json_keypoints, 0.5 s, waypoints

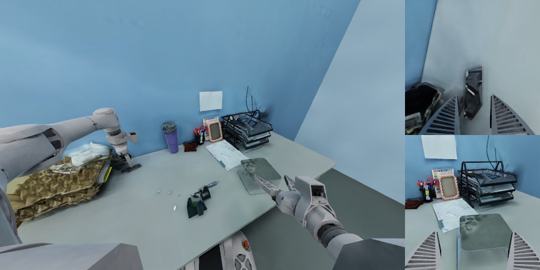R 212 -272 189, 93 -3 -36, -3 -100 1, 119. L 446 511 72, 11 6 -99, -75 -65 -12, 53. Base. Camera -120 26 603, 86 0 -50, -1 -100 -1
{"right": {"points": [99.9, -268.0, 231.7, 213.9, -202.3, 187.7, 209.7, -341.4, 189.4]}, "left": {"points": [432.8, 503.6, 191.3, 418.1, 487.3, 67.8, 473.1, 534.7, 76.7]}, "base": [0.0, 0.0, 0.000]}

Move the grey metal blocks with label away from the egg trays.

{"right": {"points": [99.7, -268.0, 231.7, 213.7, -202.3, 187.7, 209.5, -341.4, 189.4]}, "left": {"points": [438.0, 504.9, 190.7, 421.6, 491.2, 67.0, 478.1, 537.6, 76.3]}}
